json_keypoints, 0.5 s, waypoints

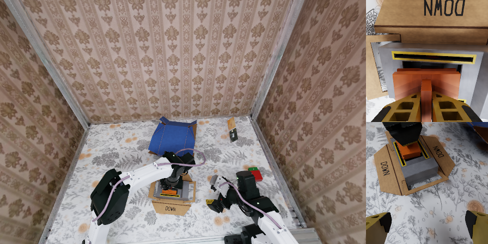R 185 -177 121, 42 67 -61, 85 -53 0, 80. L 245 14 70, 7 15 -99, -16 -98 -15, 9. Camera -89 -35 896, 67 -4 -74, -7 -100 -1
{"right": {"points": [134.8, -256.8, 194.8, 143.2, -149.8, 121.4, 227.8, -203.2, 121.5]}, "left": {"points": [236.9, -3.3, 188.9, 242.5, 0.2, 68.2, 247.0, 28.2, 72.7]}}

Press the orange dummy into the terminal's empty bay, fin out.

{"right": {"points": [134.9, -256.9, 195.0, 143.0, -149.7, 121.6, 228.0, -203.3, 121.6]}, "left": {"points": [240.2, -6.3, 190.0, 247.0, 1.3, 70.0, 250.1, 20.8, 73.1]}}
